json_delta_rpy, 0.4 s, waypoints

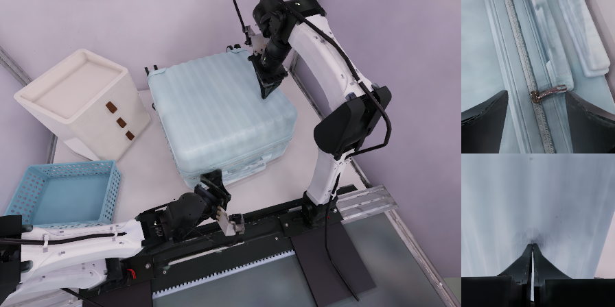R 348 -235 263, 34 9 -94, 19 -98 -2, 0. L 154 -36 138, 50 -79 -35, -29 23 -93, 55. Camera -116 3 720, 51 -15 -85, -27 -96 0

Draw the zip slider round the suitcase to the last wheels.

{"right": {"position": {"x": -17.2, "y": -12.7, "z": -20.9}, "rotation": {"roll": -2.8, "pitch": 7.2, "yaw": -1.4}}, "left": {"position": {"x": 8.9, "y": -2.3, "z": -3.0}, "rotation": {"roll": -0.1, "pitch": 0.1, "yaw": -2.2}, "grip": 0.66}}
